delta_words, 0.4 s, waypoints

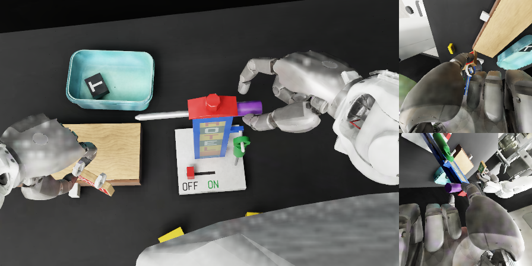R 73 614 243, -61 79 -5, 8 0 -100, 32, tips -47 -76 197, -45 -118 199, -24 -79 96, -4 -83 91, 16 -88 80. L -193 697 162, 7 100 -1, 42 -2 91, 9, tips -39 85 192, -41 102 192, -25 76 99, -5 79 94, 14 82 84. Camera 871, 0 95 31, 100 0 0

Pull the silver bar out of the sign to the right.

R left 4 down 10 near 1 tipaway 0 close 1l500500500 L left 27 down 49 near 41 tipaway 1 cw 26 close 2t500500500
